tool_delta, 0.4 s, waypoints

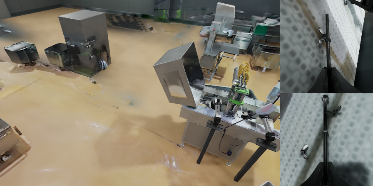R 1609 1895 1755, -31 71 63, 91 41 -2, 5. L 1344 1893 1843, 79 46 -39, 16 -79 -60, 5. Camera 1912, 0 62 78, 100 0 0

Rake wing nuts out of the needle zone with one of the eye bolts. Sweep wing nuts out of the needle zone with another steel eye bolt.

R500502499496503506495 L500499498500501498495
